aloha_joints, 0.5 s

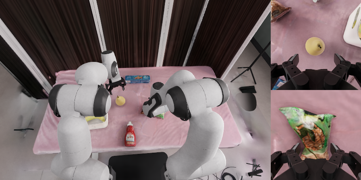R joints 9 17 4 -148 -6 165 83, 424 -145 20, 0 0 -100, -94 34 0, 72. L joints -20 23 10 -112 -13 122 111, 546 123 131, -23 -8 -97, -37 93 1, 85. Camera -124 1 1102, 57 -1 -82, -5 -100 -2
[-0.341, 0.393, 0.169, -1.960, -0.222, 2.123, 1.939, 1.00, 0.154, 0.300, 0.073, -2.587, -0.097, 2.881, 1.449, 0.85]

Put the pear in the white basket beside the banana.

[-0.342, 0.401, 0.158, -1.951, -0.200, 2.117, 1.999, 1.00, 0.136, 0.216, 0.095, -2.602, -0.069, 2.813, 1.426, 0.84]
